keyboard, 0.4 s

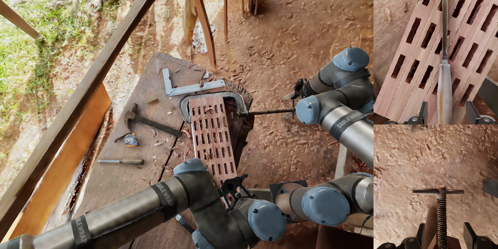R 472 780 347, 0 100 0, 8 0 -100, 50. L 164 752 -66, -1 100 -1, 85 1 52, 50. Camera 897, 0 95 31, 100 0 0

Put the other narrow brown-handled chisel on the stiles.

R> x1 L> a11 f1 w17 q2 x1
